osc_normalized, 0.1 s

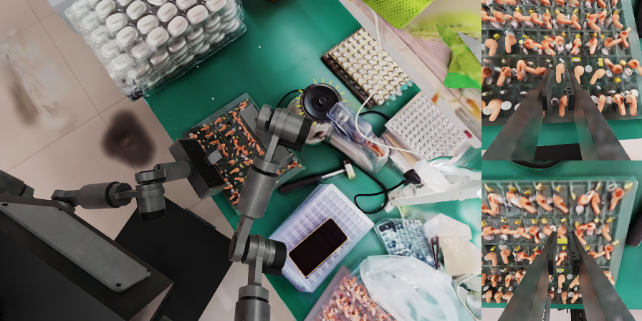R 557 -137 74, 11 -4 -99, -39 -92 -1, 12. L 459 -57 54, 49 -26 -83, -41 -91 5, 14. Base. Camera 326 -194 903, 19 12 -98, 53 -85 0

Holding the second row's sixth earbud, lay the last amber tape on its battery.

[-0.031, 0.027, -0.008, -0.002, 0.008, 0.001, 0.77, 0.000, 0.000, 0.000, 0.000, 0.000, 0.000, 0.71, 0.000, 0.000, 0.000]
